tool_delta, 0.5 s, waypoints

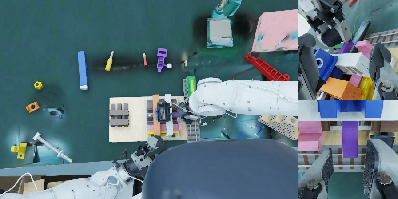R 123 964 202, -24 97 0, -3 -1 100, 31. L 49 915 78, 82 -6 56, 45 66 -60, 49. Camera 1050, 0 97 26, 100 0 0

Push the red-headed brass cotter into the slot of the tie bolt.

R532529430487508523535 L500500500500500500501
